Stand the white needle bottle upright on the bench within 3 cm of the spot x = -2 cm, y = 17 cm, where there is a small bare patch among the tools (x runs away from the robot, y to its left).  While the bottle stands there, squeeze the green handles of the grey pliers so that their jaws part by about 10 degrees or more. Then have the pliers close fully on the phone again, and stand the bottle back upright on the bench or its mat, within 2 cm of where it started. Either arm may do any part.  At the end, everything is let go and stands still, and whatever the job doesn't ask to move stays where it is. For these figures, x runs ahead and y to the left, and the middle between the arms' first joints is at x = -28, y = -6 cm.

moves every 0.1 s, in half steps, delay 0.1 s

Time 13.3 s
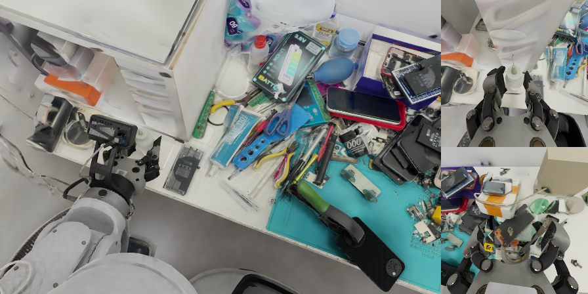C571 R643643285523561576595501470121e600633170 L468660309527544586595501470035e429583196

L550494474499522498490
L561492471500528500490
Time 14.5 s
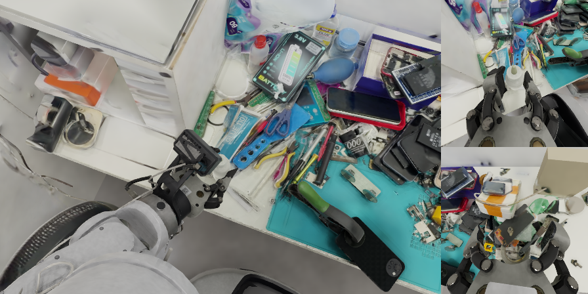C571 R643643285523561576595501470121e600633170 L507659296564545562570500428035e423585207

L556516496502516499490
L539530497502510499490
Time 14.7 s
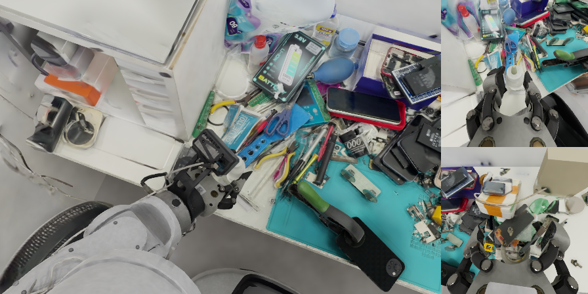C571 R643643285523561576595501470121e600633170 L511659296567545559566500425035e424588209

L527534496500508500490
L523526498501506497490
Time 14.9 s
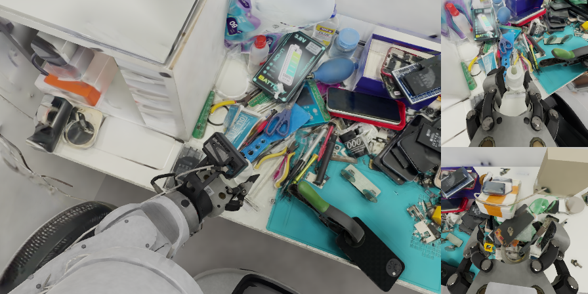C571 R643643285523561576595501470121e600633170 L514663295568545557564501423035e424591211

L516514501
L509514500
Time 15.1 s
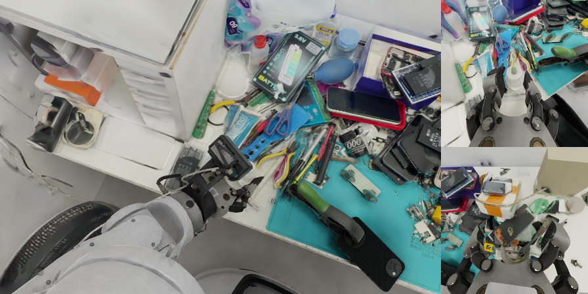C571 R643643285523561576595501470121e600633170 L516665295570544556563500422035e425593212

L504514500
L502516499
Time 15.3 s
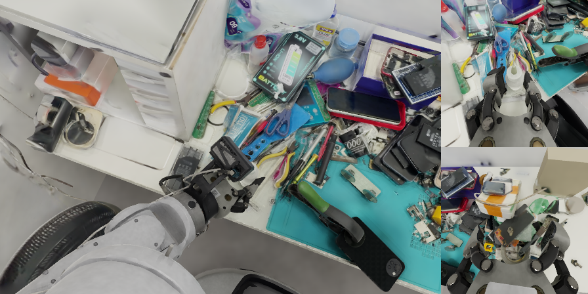C571 R643643285523561576595501470121e600633170 L517667295570544556563500422035e426594213

L503512501
L503512501
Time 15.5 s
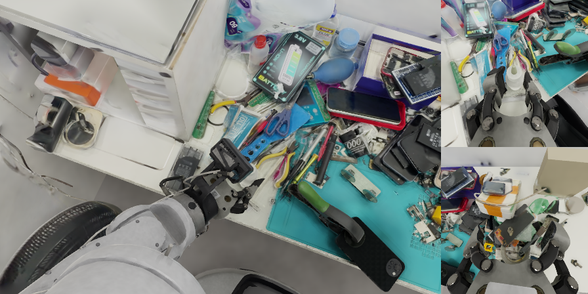C571 R643643285523561576595501470121e600633170 L517669295570544556563500422035e426595213

L503512501
L503512501
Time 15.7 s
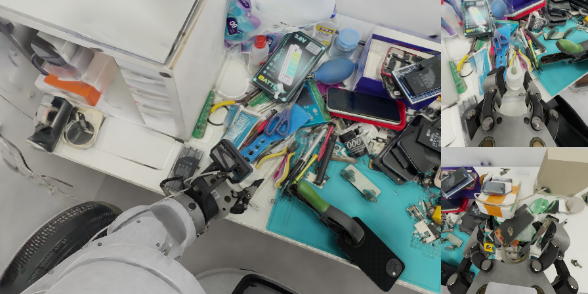C571 R643643285523561576595501470121e600633170 L517670295570544556563500422035e427596213

L503508501
hold
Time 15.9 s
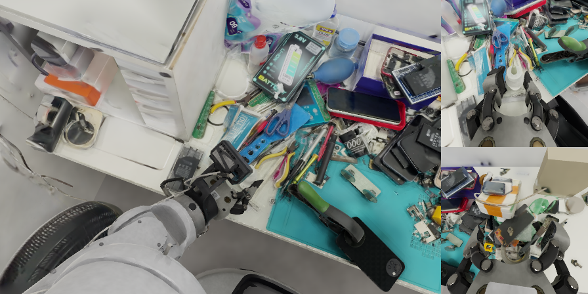C571 R643643285523561576595501470121e600633170 L517671295570544556563500422035e427597213

hold
hold
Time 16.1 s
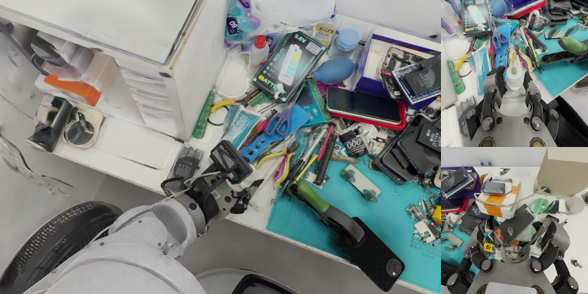C571 R643643285523561576595501470121e600633170 L517671296570544557563500422035e427597213

hold
L501502497500502500522
L501502497498502501522
L500502500498500501519
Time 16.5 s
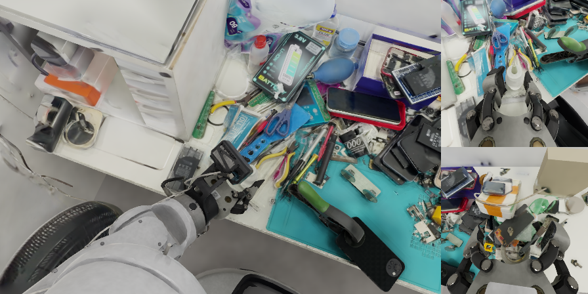C571 R643643285523561576595501470121e600633170 L517671295570544556562500422044e427597213

L501496502
L501496502
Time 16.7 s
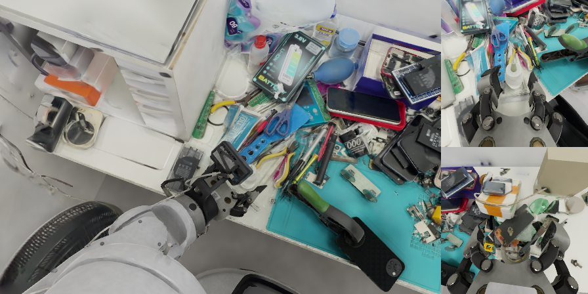C571 R643643285523561576595501470121e600633170 L517672295570545556562500422055e427597213

hold
hold
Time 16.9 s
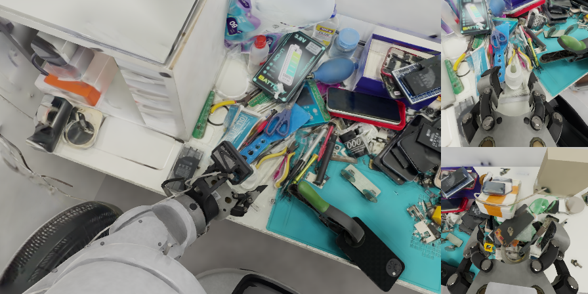C571 R643643285523561576595501470121e600633170 L517671295570544556562500422055e427596213

L480486485506502504500
L458472467512504506500
L458478463509504505500
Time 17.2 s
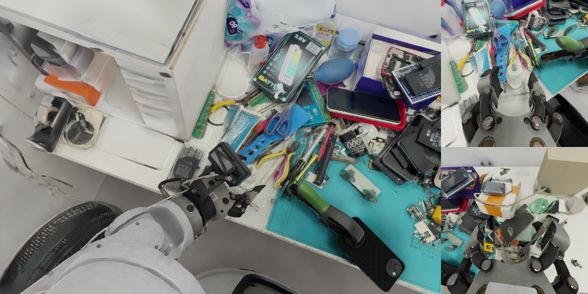C571 R643643285523561576595501470121e600633170 L515669294570543557562503421055e426594212

L473486466518506509511
L487486468528508513511
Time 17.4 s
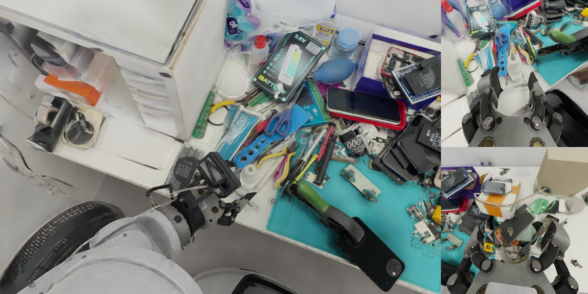C571 R643643285523561576595501470121e600633170 L511667291570542558560509421057e424589210

L501492469528510513507
L509496473528510513500
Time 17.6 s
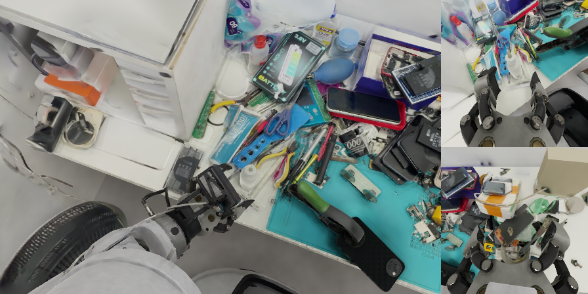C571 R643643285523561576595501470121e600633170 L510665287570538561556524421066e423587209

L512498479531510514500
L511498477528510513500
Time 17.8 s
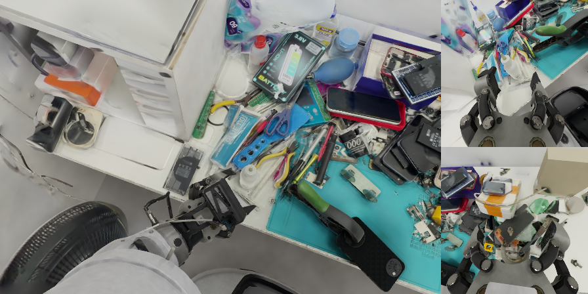C571 R643643285523561576595501470121e600633170 L511664286570535562553533422066e424587208

L513498481528510513500
L514498482531510514500
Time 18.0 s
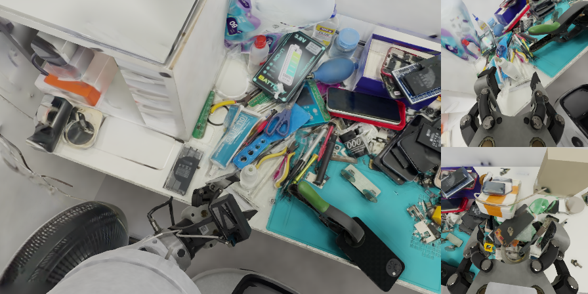C571 R643643285523561576595501470121e600633170 L512663284571531563548544424066e424587207

L516500483531510514500
L516500483530510512500
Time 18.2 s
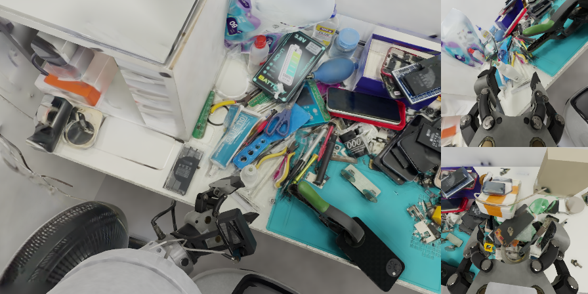C571 R643643285523561576595501470121e600633170 L514663283572528564542556429066e425588206

L518500487530510512511
L519502489530510512511
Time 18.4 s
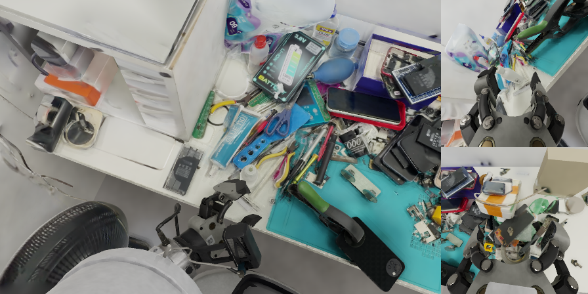C571 R643643285523561576595501470121e600633170 L515662281573523564537566434068e426590206

L521504492531510514508
L523506491531510514500
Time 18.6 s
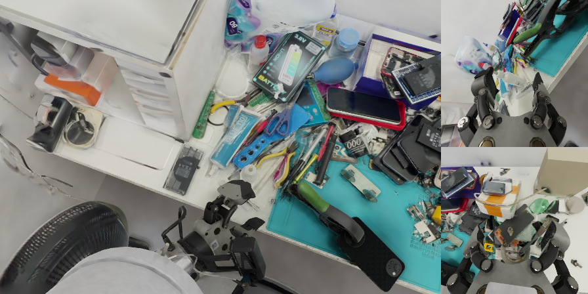C571 R643643285523561576595501470121e600633170 L518662280575519564529577443076e428592206

L524506495531508514500
L524508495531508514500
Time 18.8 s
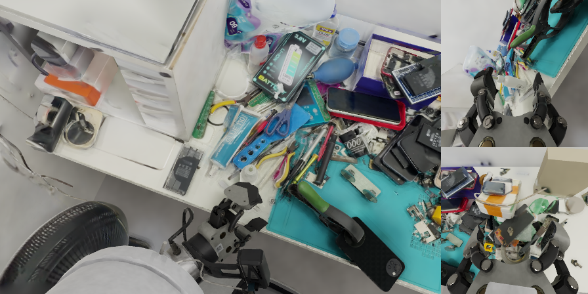C571 R643643285523561576595501470121e600633170 L520662279576516563525583450077e429594205

L525506497531510514500
L526508499530510512500
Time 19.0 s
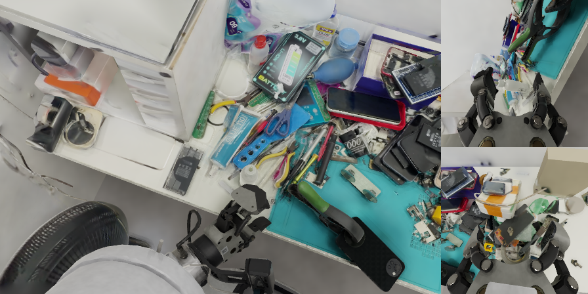C571 R643643285523561576595501470121e600633170 L523663278578512561517591461077e431597205

L528508502532508511500
L528510502531508514500
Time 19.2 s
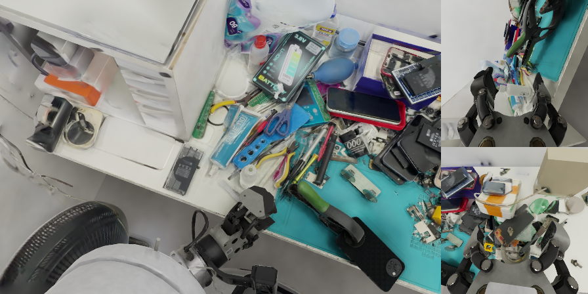C571 R643643285523561576595501470121e600633170 L525663278579508560513594469077e433599205

L525508501528508513500
L521506501525506510500
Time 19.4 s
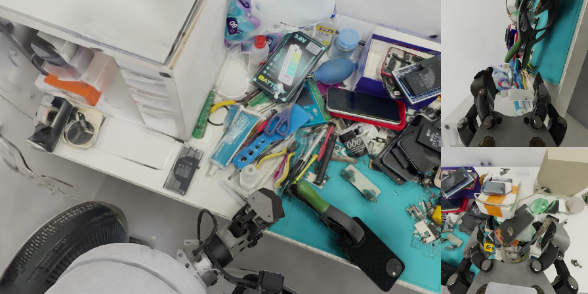C571 R643643285523561576595501470121e600633170 L528663278581506558507598480077e436602205

L516506501520506508500
L508504503509502505500e503508507
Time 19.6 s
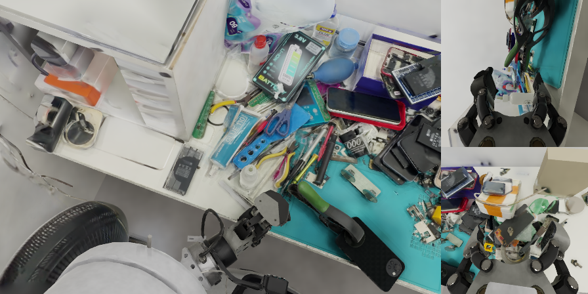C571 R643643285523561576595501470121e600633170 L530664278582504556503599488077e437604205

L506502504509502505500
L513502498513504505500
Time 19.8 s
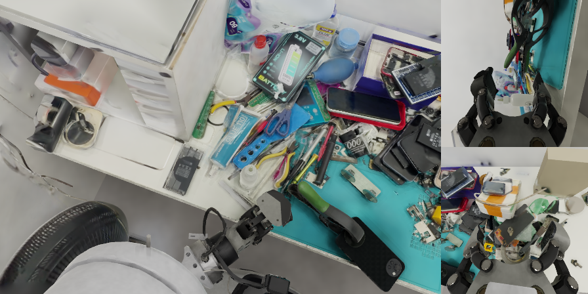C571 R643643285523561576595501470121e600633170 L531664278583503556502600492077e438605205

L513504500514504506500
L512506501514504506500
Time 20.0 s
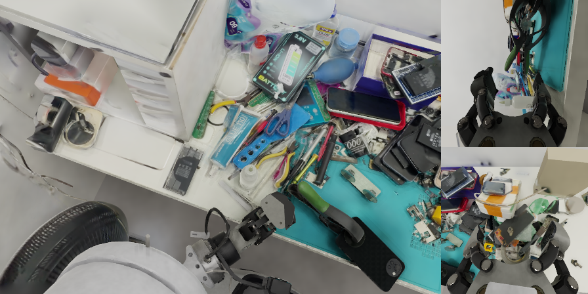C571 R643643285523561576595501470121e600633170 L532664278584502555500600497077e438606206

L508504503511502504500
L506504499506502504500
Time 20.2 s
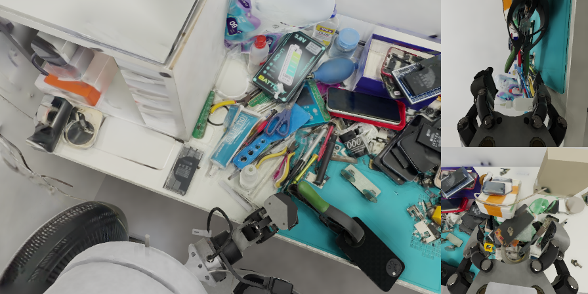C571 R643643285523561576595501470121e600633170 L533664278584501554498600501077e438606208

L505502496e487500524
L504500494e502502499
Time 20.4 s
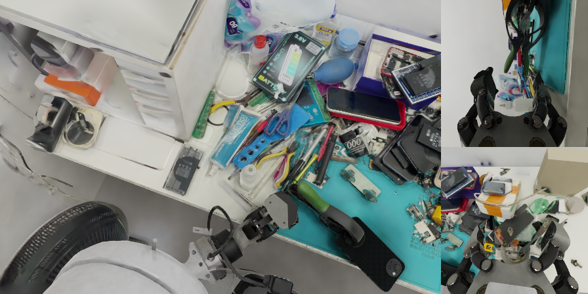C571 R643643285523561576595501470121e600633170 L533665279585501553498600502077e435606213

Le509502487
Le508502485
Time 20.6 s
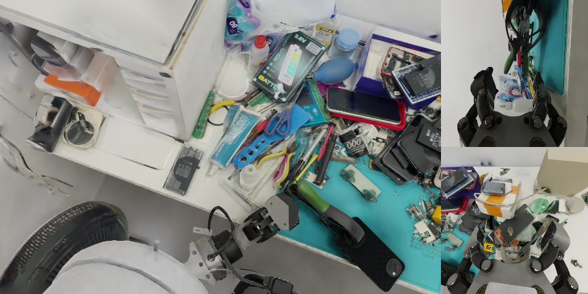C571 R643643285523561576595501470121e600633170 L534665278585501553498600502077e435606214

Le509502487
Le509502487
L519502511500500500500
L532504520
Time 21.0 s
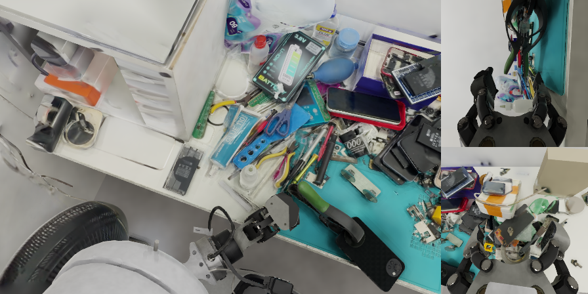C571 R643643285523561576595501470121e600633170 L534665278585501553498600502077e435607214

L532500520
L527500514
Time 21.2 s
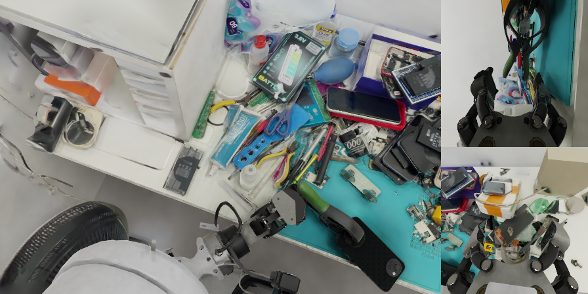C571 R643643285523561576595501470121e600633170 L537665281585501553498600502077e437609215

L523502511
L519502513
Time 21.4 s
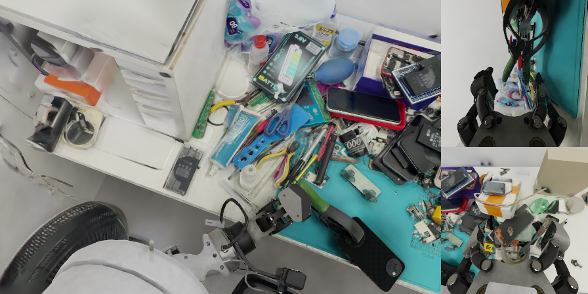C571 R643643285523561576595501470121e600633170 L540665282585501552498600502077e438610216

L514502511
L512502507e498506523
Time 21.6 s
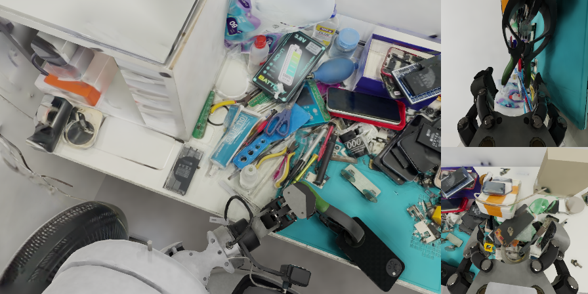C571 R643643285523561576595501470121e600633170 L542665283585501552498600502077e438611217

L509502505e494502525
L504502500500502500492
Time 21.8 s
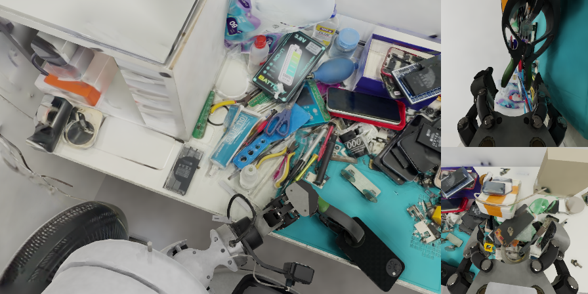C571 R643643285523561576595501470121e600633170 L543665284585501553498600502077e438612219

L500504500500500500492
L498508501498500501483
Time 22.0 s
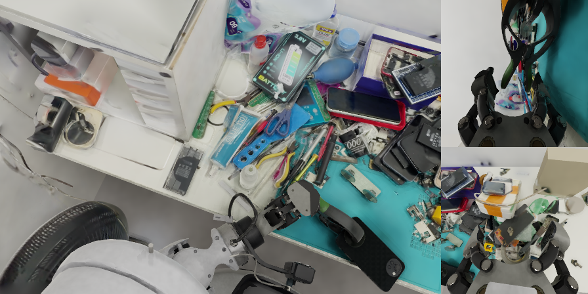C571 R643643285523561576595501470121e600633170 L543665284585501552498600502073e438612220

L500508500498500501487e497502517
L500510500500500500480e496502520
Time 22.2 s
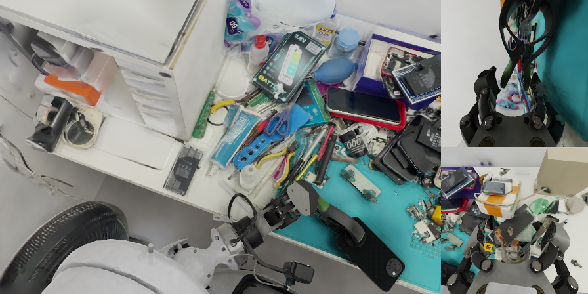C571 R643643285523561576595501470121e600633170 L543666284585501553498600502063e438612221

L501512497500500500486
L501510497501500502491
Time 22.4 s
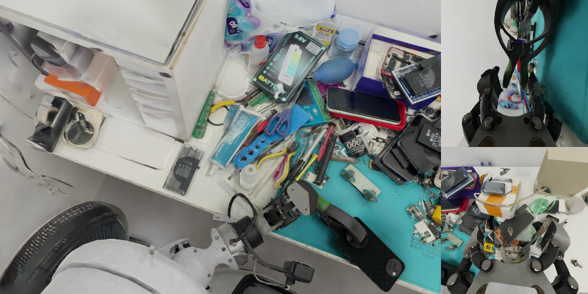C571 R643643285523561576595501470121e600633170 L543666284585501553498600502052e438612222

L501504497
hold
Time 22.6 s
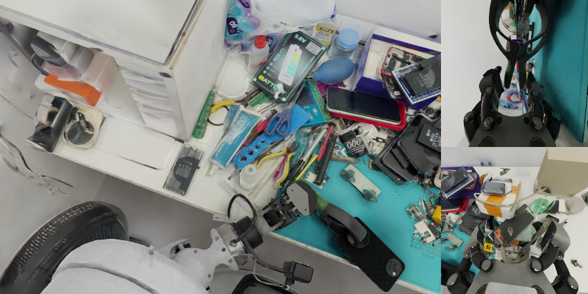C571 R643643285523561576595501470121e600633170 L543667284585501553498600502048e438612223

hold
L501498497498500501507
L502494499498500501507
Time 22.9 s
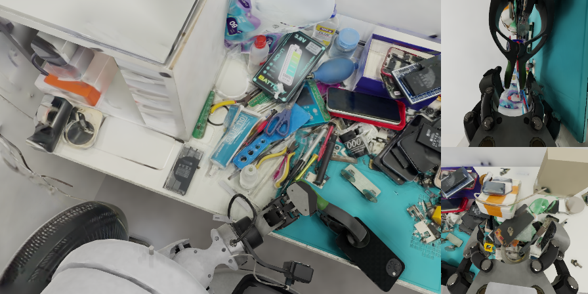C571 R643643285523561576595501470121e600633170 L543667284585501553497600502050e438612223

L499492498499500498513
L497492499500500500509
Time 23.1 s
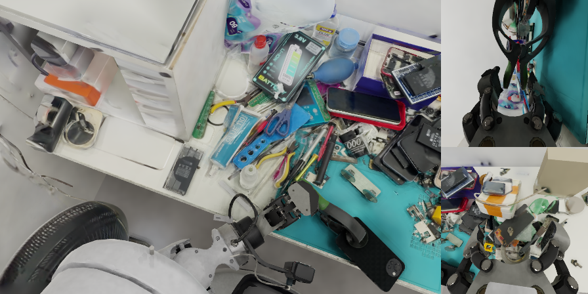C571 R643643285523561576595501470121e600633170 L543666284585501553497600502056e438612223

L497494499500500500515e489494519
L498494501500500500510e488494521
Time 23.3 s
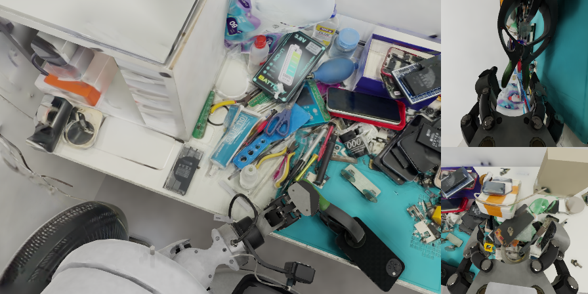C571 R643643285523561576595501470121e600633170 L543666284585501553498600502064e437612223

L500496500500502500511
L501496502500500500506
